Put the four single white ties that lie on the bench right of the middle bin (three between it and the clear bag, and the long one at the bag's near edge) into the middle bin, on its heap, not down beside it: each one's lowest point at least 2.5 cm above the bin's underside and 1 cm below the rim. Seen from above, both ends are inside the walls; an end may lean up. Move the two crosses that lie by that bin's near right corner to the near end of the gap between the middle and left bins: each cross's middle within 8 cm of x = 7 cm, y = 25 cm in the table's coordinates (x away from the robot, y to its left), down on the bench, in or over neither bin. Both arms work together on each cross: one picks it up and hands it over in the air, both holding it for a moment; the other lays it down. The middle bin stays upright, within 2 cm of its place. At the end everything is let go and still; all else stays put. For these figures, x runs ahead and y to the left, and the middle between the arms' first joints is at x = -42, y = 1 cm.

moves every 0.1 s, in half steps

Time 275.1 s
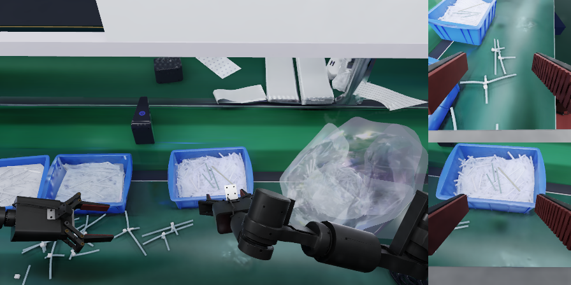C551 R505707372488571570599500517082e593663314 L434709352578558524529499404079e350684256

done
